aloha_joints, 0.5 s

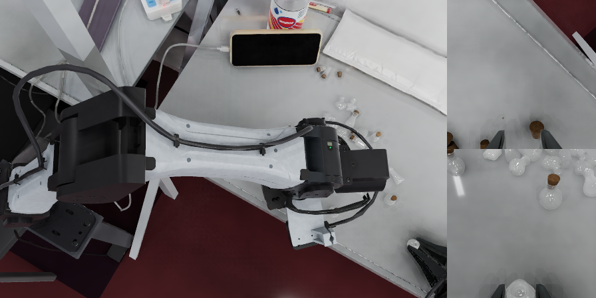R joints -31 111 41 -41 -62 -112, 251 -285 17, 31 84 -44, 94 -35 -1, 16. L joints -59 127 101 -63 -5 77, 236 -48 33, 8 3 -100, -69 72 -3, 19. Camera 58 -22 795, 23 13 -96, 49 -87 0
[-1.022, 2.225, 1.754, -1.091, -0.084, 1.352, 0.19, -0.533, 1.931, 0.722, -0.711, -1.084, -1.952, 0.17]

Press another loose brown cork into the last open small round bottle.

[-1.020, 2.253, 1.725, -1.082, -0.085, 1.358, 0.19, -0.533, 1.931, 0.722, -0.711, -1.084, -1.952, 0.11]
